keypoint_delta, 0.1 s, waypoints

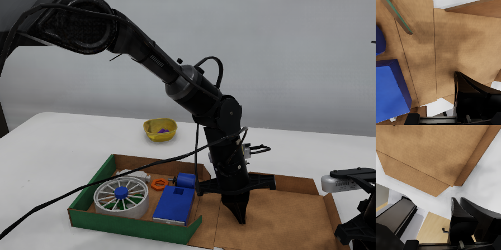R 270 395 321, -10 100 1, 97 9 24, 13. L 105 419 446, 26 96 -8, 94 -27 -20, 0. Camera 435, 0 45 89, 100 0 0

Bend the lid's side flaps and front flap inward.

R475503486531506528536485566 L493519497490502497490501497
